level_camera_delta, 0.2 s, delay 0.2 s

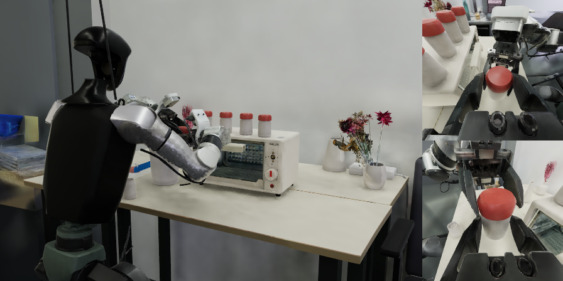R -89 245 1304, -69 21 70, 72 3 70, 41. L -87 207 1303, 78 42 -47, -52 -1 -86, 42. Camera 412, 0 18 98, 100 0 0

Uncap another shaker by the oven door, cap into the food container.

R501498500500540499489 L500497498499461500488
